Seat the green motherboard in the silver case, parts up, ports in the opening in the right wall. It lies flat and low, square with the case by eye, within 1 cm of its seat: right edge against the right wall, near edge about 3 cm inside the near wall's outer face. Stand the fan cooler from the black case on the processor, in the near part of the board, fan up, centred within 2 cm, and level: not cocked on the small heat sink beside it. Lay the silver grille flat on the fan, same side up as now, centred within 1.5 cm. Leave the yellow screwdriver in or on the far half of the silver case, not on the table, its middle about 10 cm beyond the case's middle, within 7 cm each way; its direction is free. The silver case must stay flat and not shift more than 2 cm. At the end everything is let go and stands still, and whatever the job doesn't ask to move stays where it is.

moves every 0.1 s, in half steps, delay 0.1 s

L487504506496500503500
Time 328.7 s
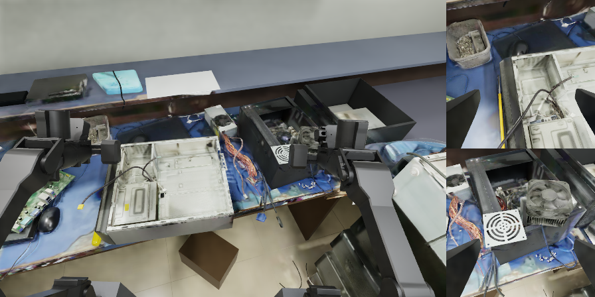C546 R573624366499559581600501501086 L412631368502562579600502495086

L472506515493500507500
L436516528482502516500
L410522539475504521500
L386534540469504522495
L376540537467506522495
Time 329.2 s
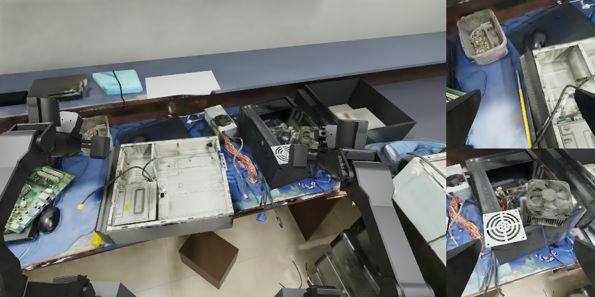C546 R573624366499559581600501501086 L398634374496572569599513492085

L372546526467508518500
L373550518468508514500
L372554504471508508500
L373556496471510504500
L375558482474510501500
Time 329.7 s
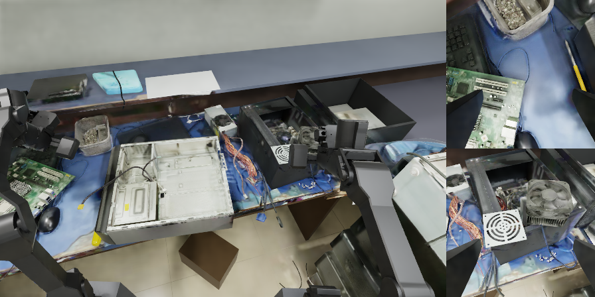C546 R573624366499559581600501501086 L365647379491587548596521481081

L378562477476510499500
L383568465478510497494
L384566457480510496494
L399564451483510492500
L410560448485510490500
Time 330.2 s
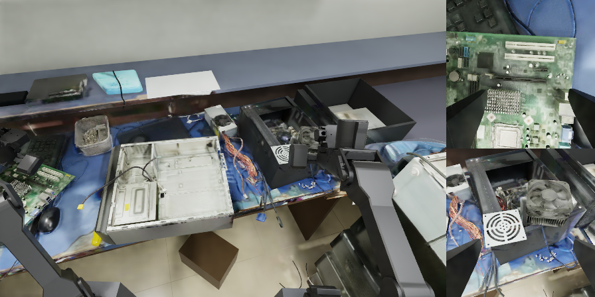C546 R573624366499559581600501501086 L336663370497595531594513469075

L438544462491508493500
L461528475494504497500
L485510490
L494504497
hold
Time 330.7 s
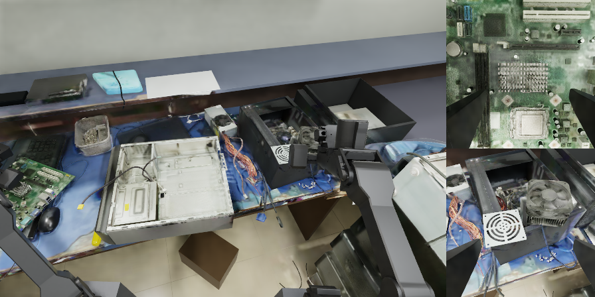C546 R573624366499559581600501501086 L324672363503597525593507465076

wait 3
L498506502
L499512506
L497528510496500501500
L495540511
L495544511496500503500
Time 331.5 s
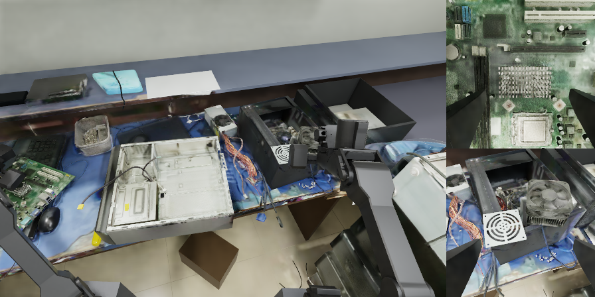C546 R573624366499559581600501501086 L324675365502597524593507464076

L495542509
L497532506
L500526502
L498516500
L498508500
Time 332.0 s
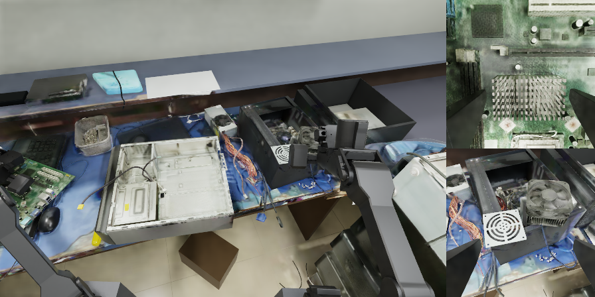C546 R573624366499559581600501501086 L323684366501598522593507464076

hold
hold
L500500498500500500460
L500500500500500500460
L500500500500500500460
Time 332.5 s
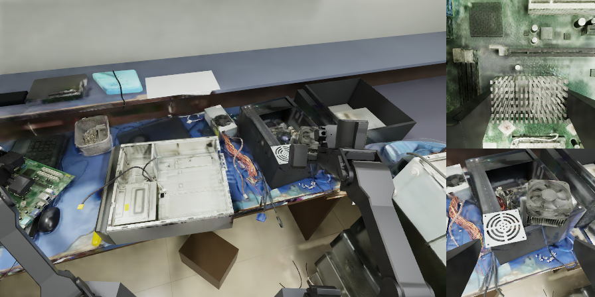C546 R573624366499559581600501501086 L323685366501598522593508464060

L500498500500500500460
L500500500500500500460
L500500500500500500460
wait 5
L502492498
L502484498
L506464497
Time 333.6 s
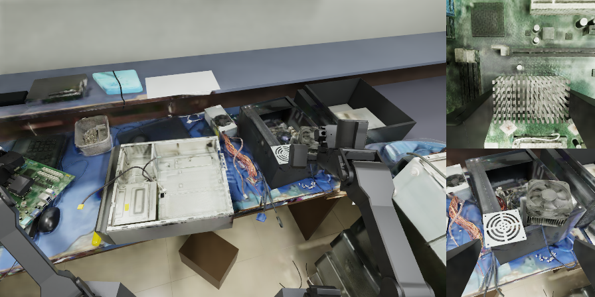C546 R573624366499559581600501501086 L323685366501598521593507464058

L513446496
L531430496502498498490
L553424497504496497490
L575422497505494493490
L591422499505494491490
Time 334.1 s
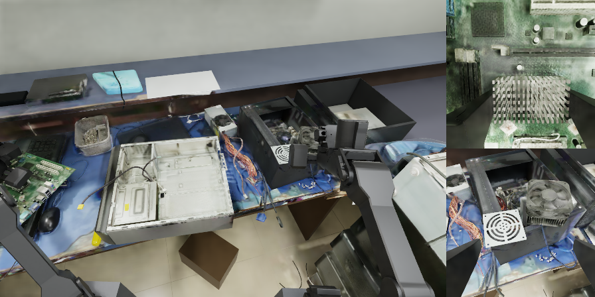C546 R573624366499559581600501501086 L331671365503598522594505465058

L598428504505494491490
L600434508503494490490
L604454525501492492490
L606468541501490494490
L610486552499488496490
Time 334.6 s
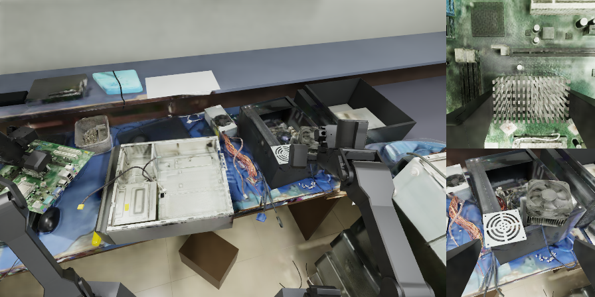C546 R573624366499559581600501501086 L356656368509597524596498471058

L614494557498486498490
L619498551498486498490
L621496545498488498490
L624496538498488498490
L627496532500488498490
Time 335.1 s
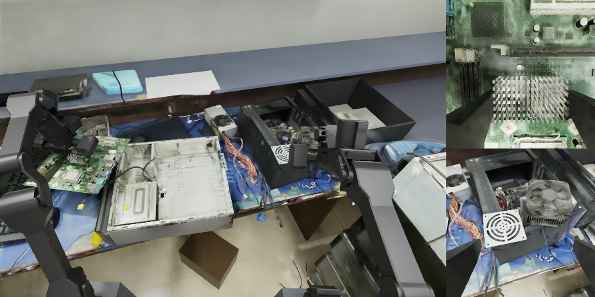C546 R573624366499559581600501501086 L386656380508597521598495482058

L628496522502488498490
L629496516502486498490
L628494506502486498490
L631494500502488498490
L630496490502488496490
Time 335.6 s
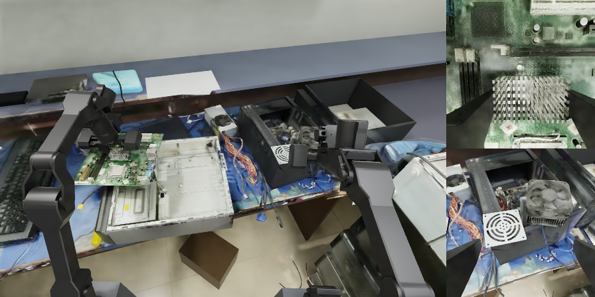C546 R573624366499559581600501501086 L418656384506597522600495493058

L629494484504486497490
L628496474504488497490
L625494469504488497490
L624494461505488493490
L620494457505488493490
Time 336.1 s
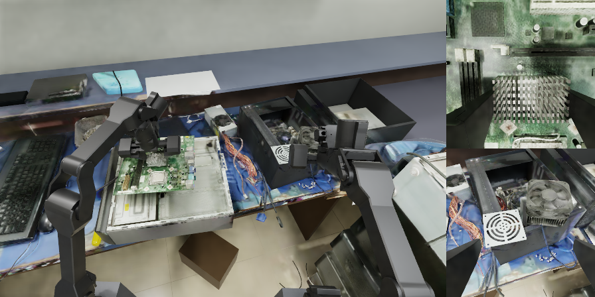C546 R573624366499559581600501501086 L451656377506597524600493503058

L611494464506490487490
L604494475506494483490
L587496495505498476490
L578498508505504472490
L551494512505504478490
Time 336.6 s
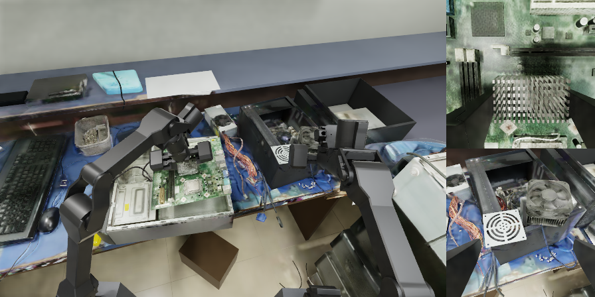C546 R573624366499559581600501501086 L477656371517594528598480508058

L531496508504504486490
L514494504503502492490
L506496503
L502494500
L500494500
